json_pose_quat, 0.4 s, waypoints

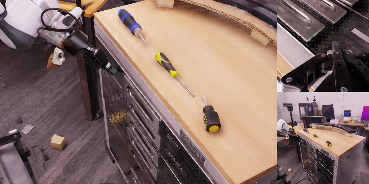R 532 212 -86, 54 -61 -58, 5 71 -70, 0. Camera 189 -477 539, 39 62 -68, 85 -53 0
{"arm": {"position": [0.532, 0.212, -0.086], "rotation": [0.268, -0.085, 0.885, -0.371], "gripper": 0.000}}

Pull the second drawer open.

{"arm": {"position": [0.500, 0.192, -0.103], "rotation": [0.240, -0.122, 0.846, -0.461], "gripper": 0.030}}
